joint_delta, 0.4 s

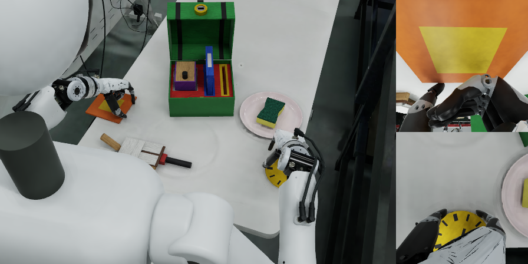R joints -8 -29 -5 -108 46 14 53, 428 -311 38, 6 34 -94, 99 -15 1, 51, tips 10 94 191, 9 172 202, -6 116 148, -24 121 145, -43 126 152. L joints -37 17 -26 -80 -48 12 -44, 541 120 12, -8 -56 -82, 99 -15 1, 50, tips 36 94 188, 39 173 198, 43 120 148, 60 122 142, 74 130 132. Camera -249 -266 938, 62 13 -77, 21 -98 0

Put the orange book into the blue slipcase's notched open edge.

R500500500500500500500505t499500500i500499500 L485510504452499532447506t500501500i500499500
